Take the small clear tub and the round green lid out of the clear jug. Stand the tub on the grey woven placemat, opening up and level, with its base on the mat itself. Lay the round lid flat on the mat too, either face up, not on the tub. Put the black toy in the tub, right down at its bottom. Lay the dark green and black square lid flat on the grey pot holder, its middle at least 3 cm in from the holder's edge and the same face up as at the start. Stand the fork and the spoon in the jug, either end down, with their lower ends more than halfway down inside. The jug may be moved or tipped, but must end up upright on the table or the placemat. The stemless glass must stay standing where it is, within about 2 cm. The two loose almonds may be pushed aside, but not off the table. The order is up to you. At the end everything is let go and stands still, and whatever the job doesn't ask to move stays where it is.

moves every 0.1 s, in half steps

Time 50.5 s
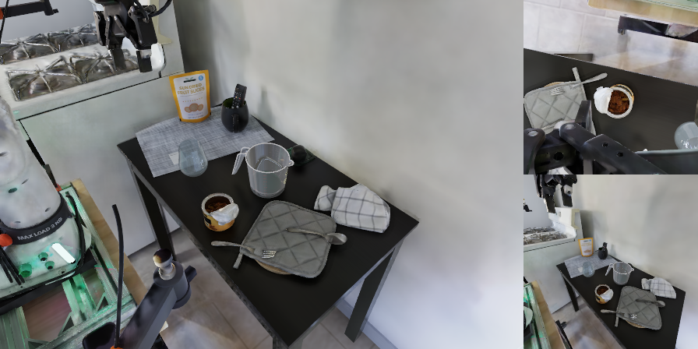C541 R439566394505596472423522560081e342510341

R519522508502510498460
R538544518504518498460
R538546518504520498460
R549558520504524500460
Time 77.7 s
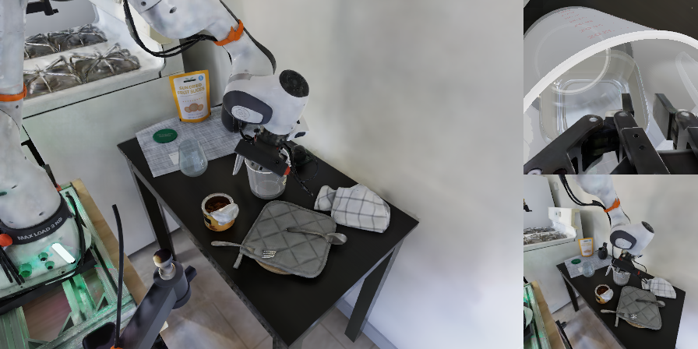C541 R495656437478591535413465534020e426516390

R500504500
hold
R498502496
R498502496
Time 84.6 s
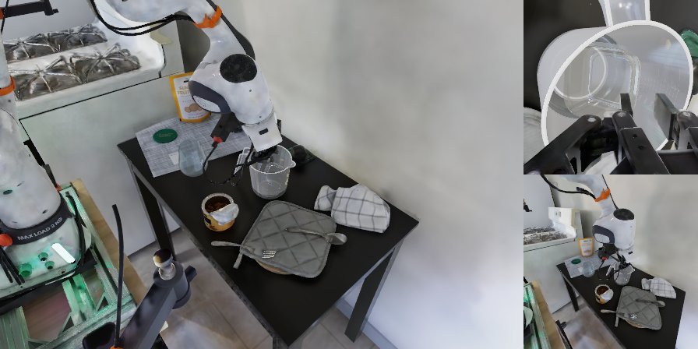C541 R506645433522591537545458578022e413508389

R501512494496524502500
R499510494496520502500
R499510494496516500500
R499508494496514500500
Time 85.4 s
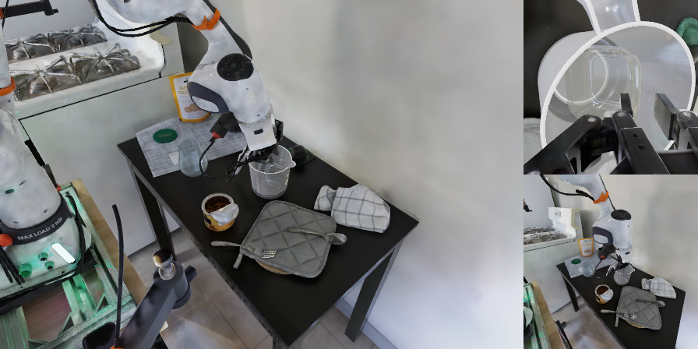C541 R506646433524591534555459573022e414508391

R499506492
R497506494
R498504496
hold
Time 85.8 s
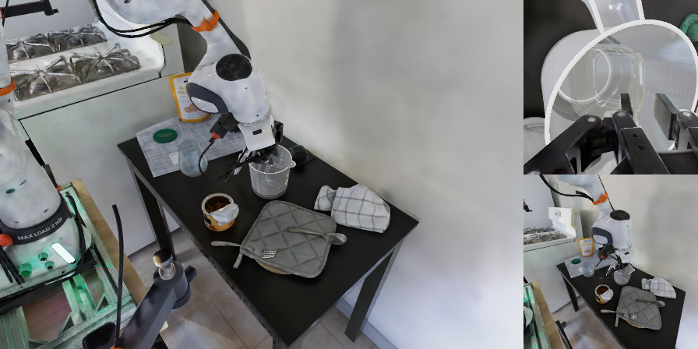C541 R506646433524592532556460573022e413509391

hold
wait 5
R503506506
R507512511
R510520517
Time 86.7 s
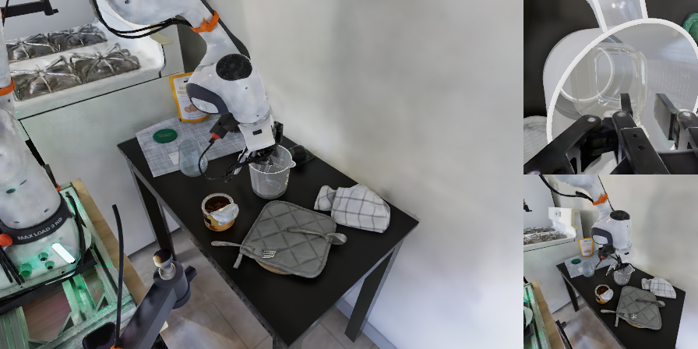C541 R506647432524592532556460573022e414509391

R515524522502498500500
R517524524
R519524524
R520522520
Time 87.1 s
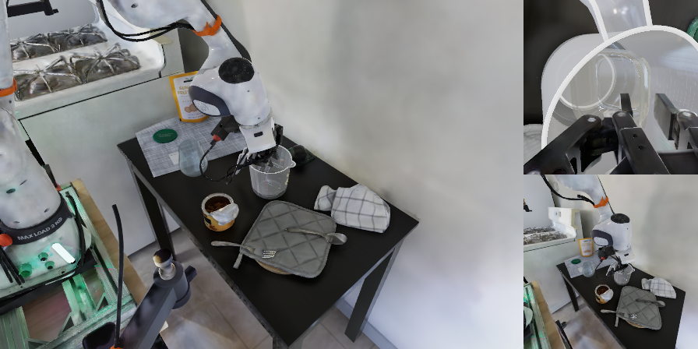C541 R506650434523592531556461573022e416511393

R520520518
R520520516
R520520516
R520520516
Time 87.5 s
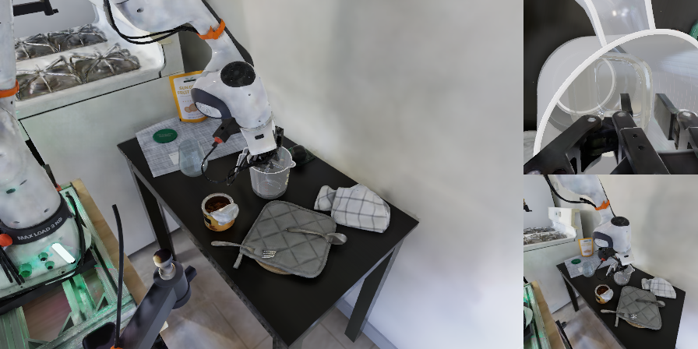C541 R507653435523592531556462573022e418512395

R522520516
R522518514
R522518514
R520512512
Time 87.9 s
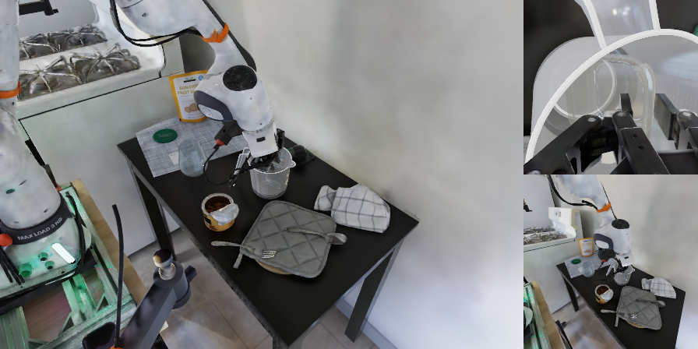C541 R508655436523592531556462573022e419514396

R518508512
R515504510
R515502510
R513502509
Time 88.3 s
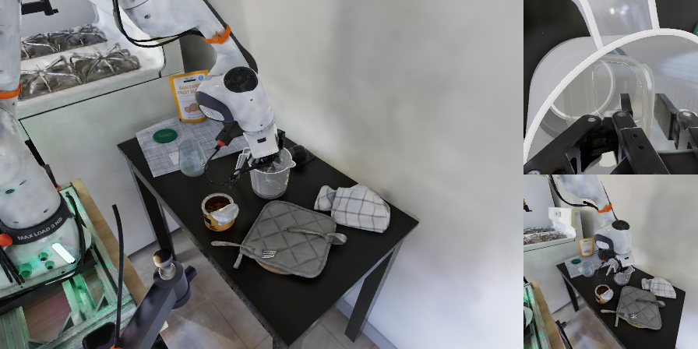C541 R508656437523592531556461573022e420515396

R513502507
R508502503
R504502504
hold
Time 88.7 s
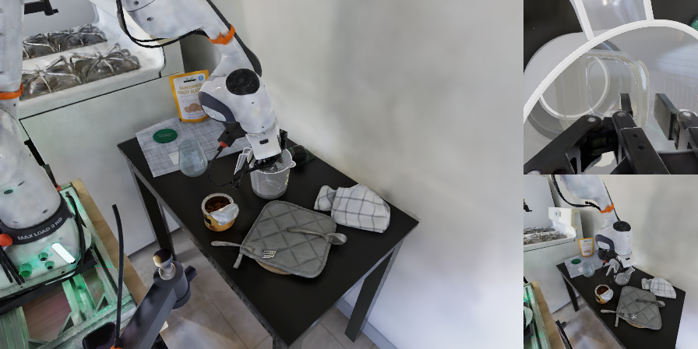C541 R510656437524591533555460573022e422515396

hold
hold
hold
hold
hold
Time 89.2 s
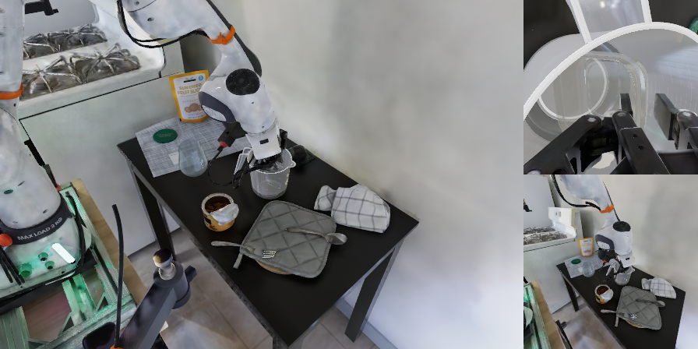C541 R510656437524591533555459573022e422515396

R498498498498500500478
R498498498498500500478
R498498498498500500480
R498498498500500500489
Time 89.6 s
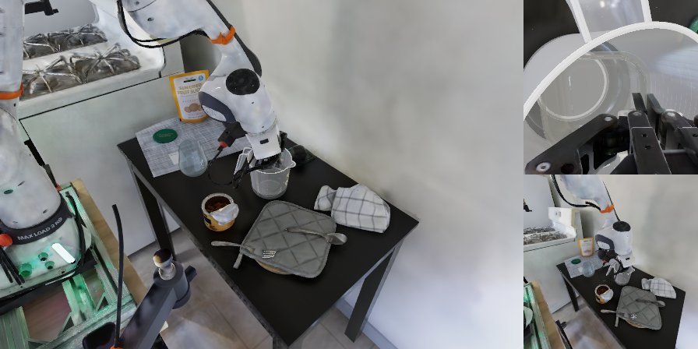C541 R510656437524591533555459573002e422515396

hold
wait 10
R496490498
R496480496
R496470496
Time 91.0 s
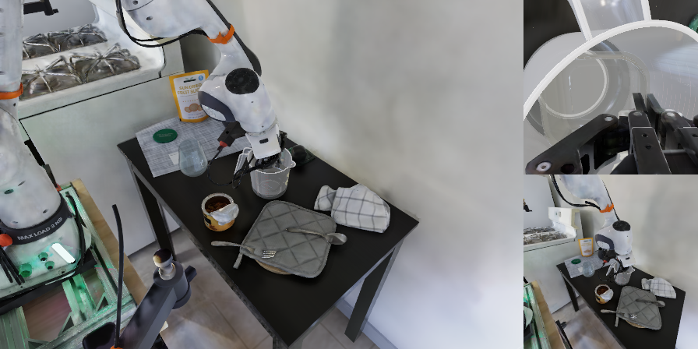C541 R510655437525591532555459573002e421515396

R494462497
R494454497
R492450499
R490446499
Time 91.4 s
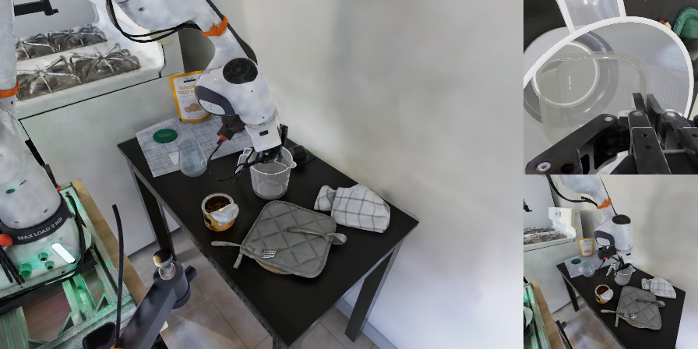C541 R511650436526591532554459573002e418512395

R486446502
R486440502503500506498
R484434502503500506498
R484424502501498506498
